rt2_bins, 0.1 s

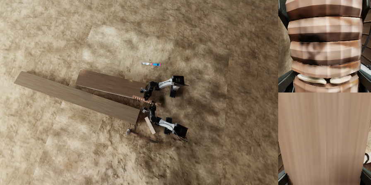R 341 4 232, 21 98 0, -1 0 -100, 72. L 265 18 232, 19 -98 1, -2 0 100, 72. Camera 379 164 1339, 4 -20 -98, -98 -21 0

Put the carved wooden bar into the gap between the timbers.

0 128 128 128 128 128 128 156 127 129 127 127 130 128 173
